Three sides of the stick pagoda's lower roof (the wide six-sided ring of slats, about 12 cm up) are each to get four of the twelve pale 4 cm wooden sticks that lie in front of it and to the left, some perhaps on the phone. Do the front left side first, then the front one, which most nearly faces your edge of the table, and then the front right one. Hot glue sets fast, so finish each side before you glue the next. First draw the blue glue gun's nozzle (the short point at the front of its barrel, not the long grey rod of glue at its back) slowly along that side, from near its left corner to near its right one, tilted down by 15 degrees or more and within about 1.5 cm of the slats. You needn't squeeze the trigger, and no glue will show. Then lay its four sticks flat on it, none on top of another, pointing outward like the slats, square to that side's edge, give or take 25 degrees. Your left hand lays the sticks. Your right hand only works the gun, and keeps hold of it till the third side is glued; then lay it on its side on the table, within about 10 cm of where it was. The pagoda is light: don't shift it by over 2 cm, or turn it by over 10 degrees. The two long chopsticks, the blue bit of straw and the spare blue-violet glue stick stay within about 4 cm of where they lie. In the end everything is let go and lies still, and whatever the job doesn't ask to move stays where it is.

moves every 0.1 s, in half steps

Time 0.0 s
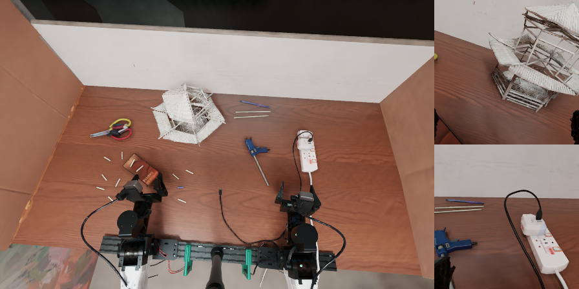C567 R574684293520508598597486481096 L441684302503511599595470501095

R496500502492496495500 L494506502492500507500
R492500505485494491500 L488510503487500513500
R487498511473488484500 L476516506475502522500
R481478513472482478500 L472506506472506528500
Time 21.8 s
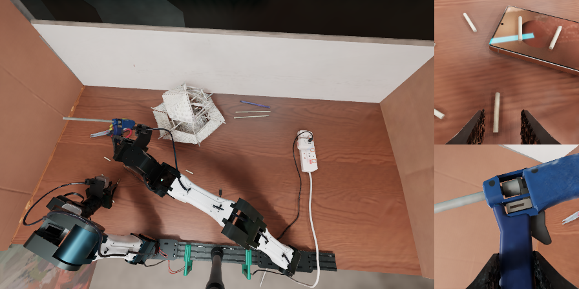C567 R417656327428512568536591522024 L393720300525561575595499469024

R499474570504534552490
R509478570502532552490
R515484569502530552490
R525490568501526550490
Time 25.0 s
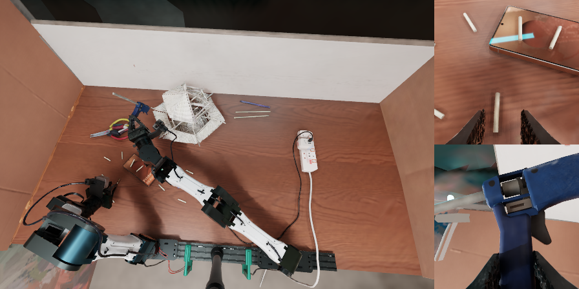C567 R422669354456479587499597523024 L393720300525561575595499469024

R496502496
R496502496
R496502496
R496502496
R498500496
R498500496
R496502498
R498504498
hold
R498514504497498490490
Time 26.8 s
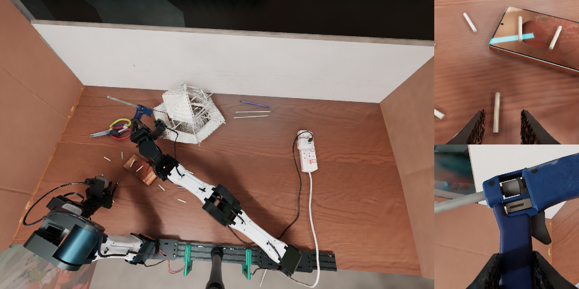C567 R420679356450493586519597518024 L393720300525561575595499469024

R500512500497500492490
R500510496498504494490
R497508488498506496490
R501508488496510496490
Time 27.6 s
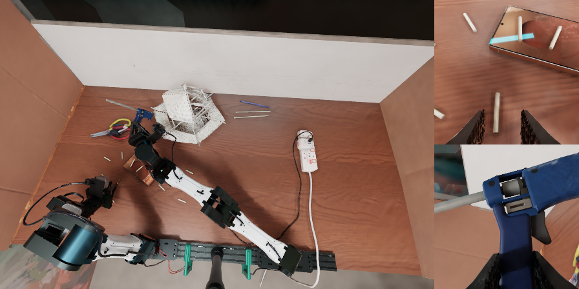C567 R420681354454497589522596515024 L393720300525561575595499469024

R511500487500518496490
R511498489500518496490
R511500487500518496490
R511498487500518496490 L498510504
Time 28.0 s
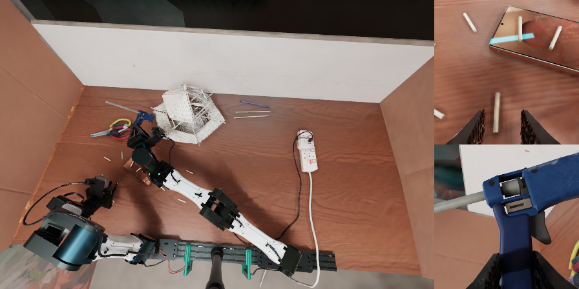C567 R420682352460497592525596514024 L393720300525561575595499469024

R511500485500518496490 L497520508
R511500485500516494490 L495528508
R509502485499516492490 L497532508
R509502485499516492490 L501532508
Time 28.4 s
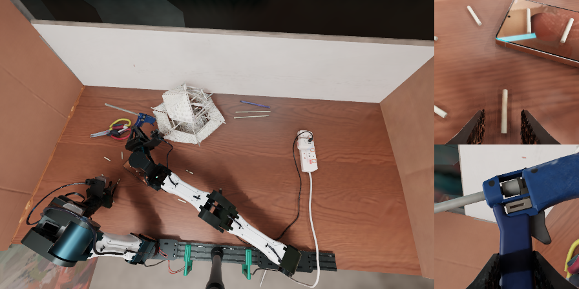C567 R421682350465498594528595512024 L391723301524561576595500469024

R509500483499516492490 L504532506
R507498481501514492490 L506526504
R507498483501514490490 L510524501
R509500483499514490490 L512518499
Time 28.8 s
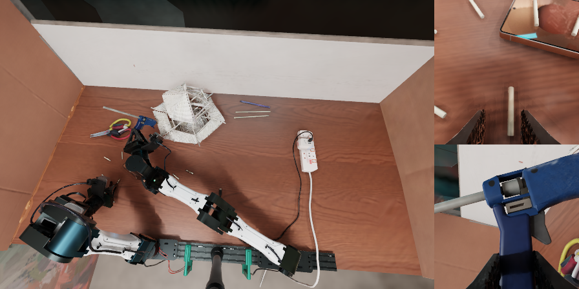C567 R421683347470499595533594511024 L390726302524561576595501469024

R509500483499514490490 L512514499
R509500483499514490490 L514510499
R509500483501514490490 L514510499
R509498481501514488490 L512510499
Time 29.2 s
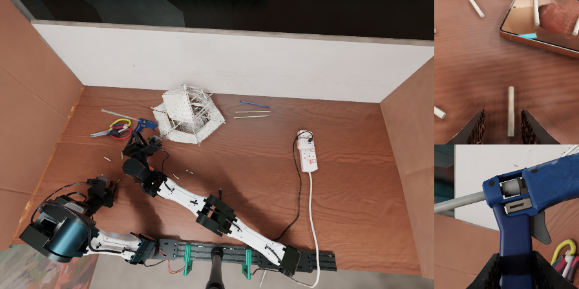C567 R421684345474501597538592510024 L391727302524561576595500469024

R507500481501512488490 L512510499
R505500480501512486490 L510508497498500498495
R505502480499510486490 L508504497500500498495
R504502478501510486490 L504500498500500500493
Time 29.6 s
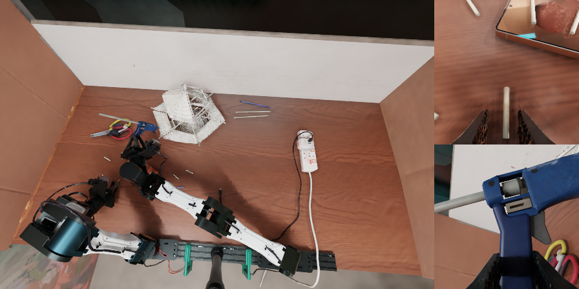C567 R420685342477502597544590509024 L392727302525561576595500469019

R504502478501510486490 L502500500500500500493
R504502478501510484490 L502500500500500500493
R504502478501510484490 L500498500500500500494
R502500478501510484490 L502498498500500500495
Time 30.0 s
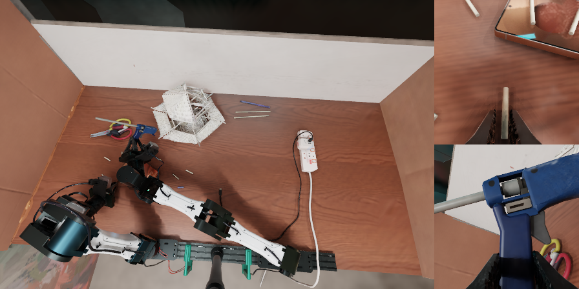C567 R420686339479502598550586508024 L392727302525561576595500469007

R503500480501508486490 L500498500500500502495
R503494482501508490490 L496490500500500504495
R503492484501508490490 L494482502503500508500
R505482486504508498490 L488468505505500514500
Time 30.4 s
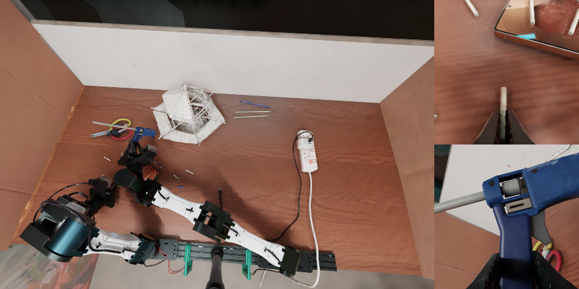C567 R419687336480504598555583508024 L392727302525561576595500469003

R505466488506506506490 L484454507507500518500
R503448486509504513490 L485440517507504516506
R501438482511502515490 L491436521507506510500
R494424476511498519490 L501432548506518504500
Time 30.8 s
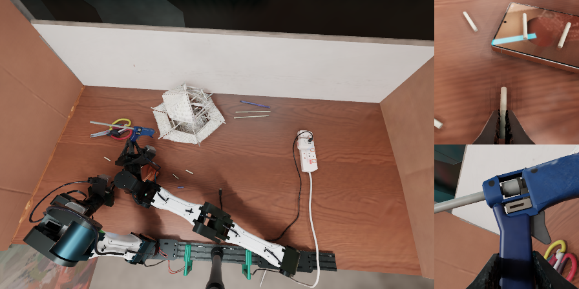C567 R419682335480497598549586512024 L393722303526561575594501467003

R490414471513494519490 L501422576508528503500
R494404470509494515490 L506422592512534505500
R500394472505494510490 L512434589512534503500
R502392478503494508490 L511454569510526499500
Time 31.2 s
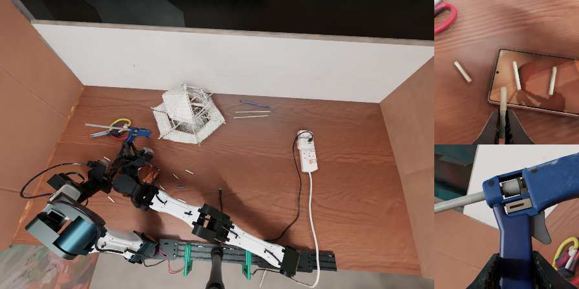C567 R417678332478494597546587515024 L397713315539560570588499452003

R515368491503492510490 L513454569510526499500
R526356502501490512490 L515450573512526499500
R528366506501490512490 L513452569512524501500
R535368510501488516490 L517450571512524501500
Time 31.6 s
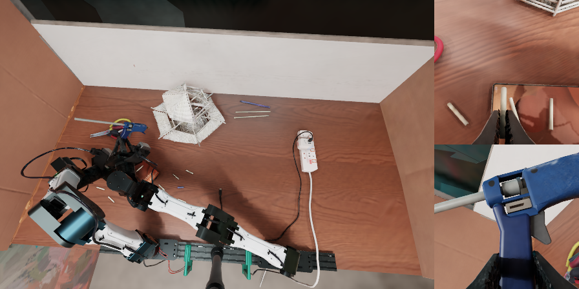C567 R417666330474495596546587517024 L401709324549558565581496442003

R546378521499490514490 L521450573512524499500
R544396523499492512490 L519452569512522499500
R546396521499492514490 L523452569512522499500
R545396517499490514490 L525452572512524499500
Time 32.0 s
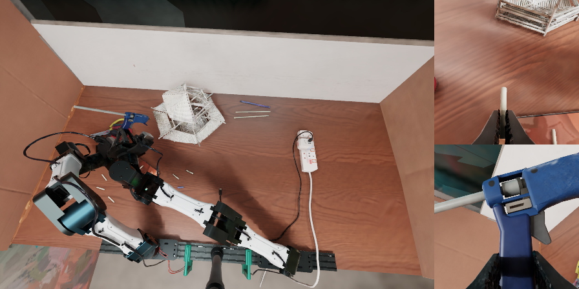C567 R422656334469497595544588517024 L406704335559557557573494431003

R541404511499490514490 L523454567514522499500
R545400509501490514490 L527454568514522499500
R549400509501490514490 L531454568514522497500
R545410507501492512490 L526458562514520499500
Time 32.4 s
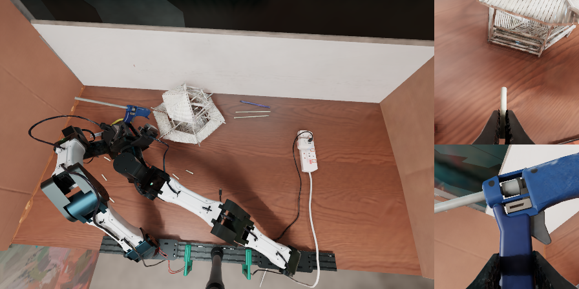C567 R426649336465497594542589518024 L412699344567555551564493423003

R545408507499492514490 L532458564514520499500
R546412505499492512490 L537456566514520499500
R542420501501494512490 L530460556514516499500
R546416503501494514490 L534460558516518497500
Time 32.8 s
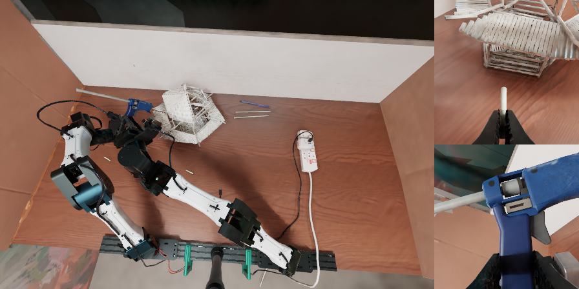C567 R430643338462498592541589519024 L418696353572553545556494417003

R550414503499492512490 L536460562514518497500
R544422501499494512490 L526466550516514499500
R546416501501494514490 L533470546516516499500
R546420497501494514490 L533470542514514497500
